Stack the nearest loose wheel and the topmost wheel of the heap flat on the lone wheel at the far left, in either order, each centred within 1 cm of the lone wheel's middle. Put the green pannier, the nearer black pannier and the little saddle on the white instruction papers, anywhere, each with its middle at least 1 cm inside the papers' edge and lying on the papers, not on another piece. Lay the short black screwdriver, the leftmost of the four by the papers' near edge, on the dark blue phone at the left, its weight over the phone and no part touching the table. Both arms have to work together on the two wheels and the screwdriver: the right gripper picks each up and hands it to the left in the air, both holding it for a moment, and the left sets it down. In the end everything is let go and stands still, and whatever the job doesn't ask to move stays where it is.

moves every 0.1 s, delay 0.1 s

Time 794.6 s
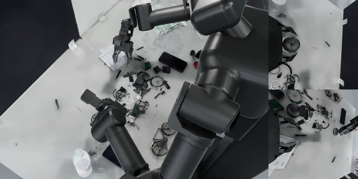C557 R482758457482587454407499535054e573682473 L455759378455586523546500589061e515696292

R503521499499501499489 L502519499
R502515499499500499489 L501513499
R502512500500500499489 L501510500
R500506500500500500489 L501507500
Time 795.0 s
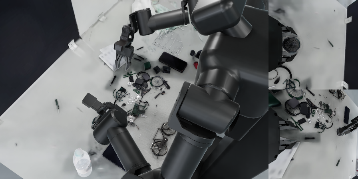C557 R483766456482587453407500536039e571684470 L455765377455586523546500589061e516697293

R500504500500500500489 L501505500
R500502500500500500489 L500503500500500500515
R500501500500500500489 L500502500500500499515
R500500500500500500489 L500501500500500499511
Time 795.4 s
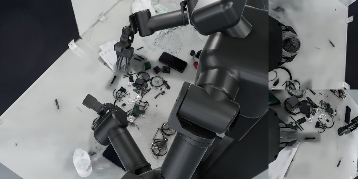C557 R483767456482587453407500536024e570684470 L456767377455587523546500589068e516697294

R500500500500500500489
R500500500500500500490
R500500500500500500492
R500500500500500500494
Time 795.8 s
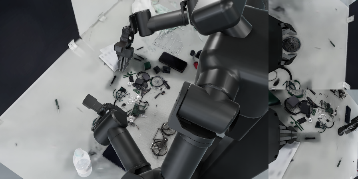C557 R483768456482587453407500536009e570684470 L456767377456587523546500589075e516697294

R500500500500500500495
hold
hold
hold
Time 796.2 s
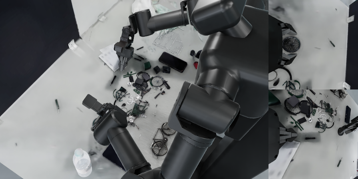C557 R483768456482587453407500536000e571684470 L456767377456587523546500589075e516697294

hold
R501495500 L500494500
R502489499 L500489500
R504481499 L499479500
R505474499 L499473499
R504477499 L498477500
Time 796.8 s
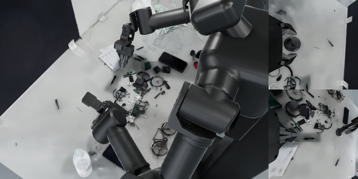C557 R484762456482587454407500536000e573683472 L456761377457587523546499589075e515697293

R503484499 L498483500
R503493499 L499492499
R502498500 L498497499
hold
